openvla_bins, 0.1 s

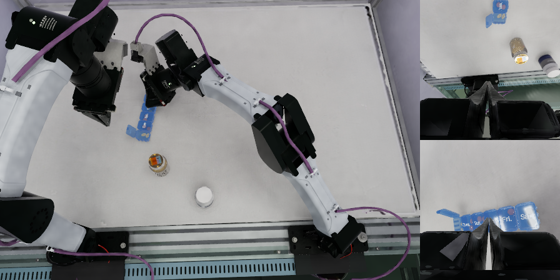R -177 -106 824, -82 22 53, 29 -65 71, 0. L -218 -46 616, -2 25 97, 99 14 -2, 0. Camera 795, 0 -30 -95

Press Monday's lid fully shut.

128 128 128 128 128 128 0 123 125 129 127 122 102 0
